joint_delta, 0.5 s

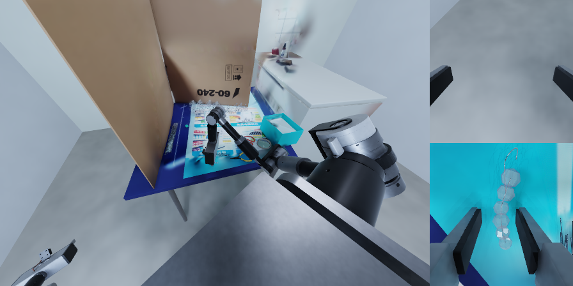R joints 128 -68 -104 -98 34 129 -17, 486 -350 21, 0 0 -100, 63 -78 0, 26. L joints -82 -88 102 -101 14 47 -17, 647 416 -130, 74 1 -67, 0 -100 -2, 82. Torso joints 454. Base. Head -40 45. Camera 125 -52 657, 53 -46 -72, -65 -76 0

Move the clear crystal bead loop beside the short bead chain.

R535494511488509545507499 B500500500 E501500
